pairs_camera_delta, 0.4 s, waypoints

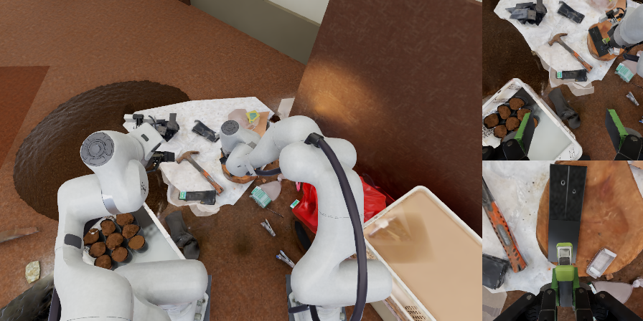R -34 8 1419, 2 38 92, 90 -41 15, 16. L -268 -7 919, 4 4 100, 100 0 -4, 88. Camera 1369, -2 -52 -86

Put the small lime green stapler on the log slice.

R: position x=+20 y=-65 z=+60 rotation rx=-0.9 ry=+2.2 rz=+5.9 grip=-16 | L: position x=+0 y=+0 z=+0
